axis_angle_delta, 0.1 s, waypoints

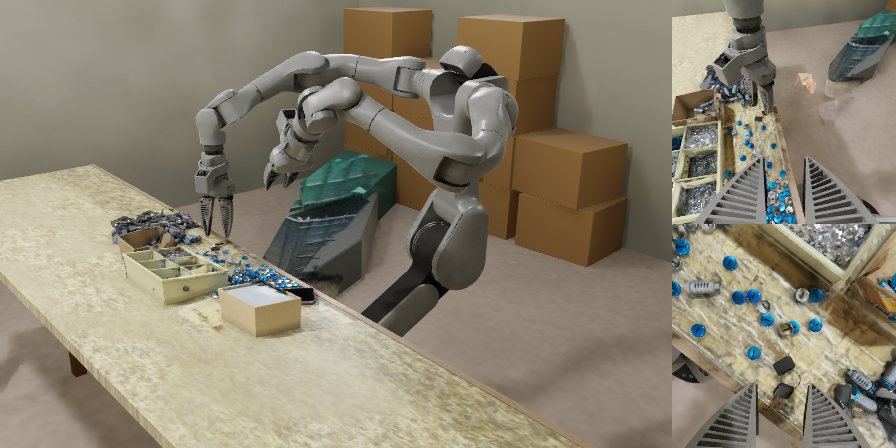R 608 -295 48, 1 0 -100, 83 -56 1, 51. L 502 -9 267, 9 -72 -69, -99 -10 -2, 39. Camera 961 1686 797, -32 -88 -34, -94 34 0

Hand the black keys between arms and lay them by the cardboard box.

right position: -0.1 -0.1 -0.3; rotation: 0.57 0.80 -0.17 0.1; gripper: 5.1
left position: 0.3 0.1 0.5; rotation: 0.76 -0.62 -0.20 0.4; gripper: 4.0
